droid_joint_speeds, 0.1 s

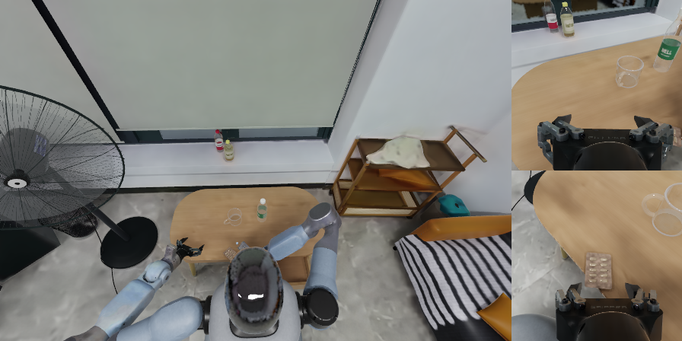R joints -153 -70 84 121 113 -7 51, 324 82 61, 34 39 -86, 75 -66 0, 73. L joints -41 21 103 -130 -65 16 -1, 377 303 160, 70 -32 -64, -42 -91 0, 102. Camera -84 5 1325, 63 -3 -77, -4 -100 1

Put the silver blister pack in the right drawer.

[0.07, -0.19, 0.01, -0.07, 0.30, 0.07, 0.06, 0.28, 0.00, 0.00, 0.00, 0.00, 0.00, 0.00, 0.00, 0.00]
